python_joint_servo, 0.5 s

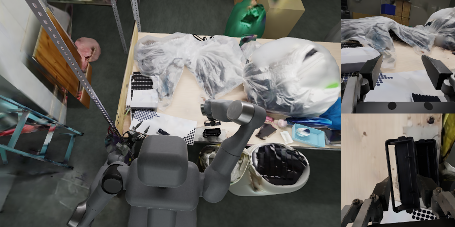R joints 76 72 -142 105 -120 20 31, 471 -300 135, 14 -24 -96, -98 -17 -10, 42. L joints 101 -57 -33 -120 -33 -13 18, 397 173 169, 87 -50 1, -50 -86 12, 62. Camera -109 -20 1342, 46 2 -89, 9 -100 2
right.servo_j([1.319, 1.265, -2.478, 1.830, -2.095, 0.357, 0.547])
right.gripper.move(0.042)
left.servo_j([1.759, -1.001, -0.574, -2.099, -0.572, -0.231, 0.322])
left.gripper.move(0.062)

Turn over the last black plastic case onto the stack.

right.servo_j([1.345, 1.235, -2.500, 1.924, -2.099, 0.386, 0.481])
right.gripper.move(0.032)
left.gripper.move(0.063)
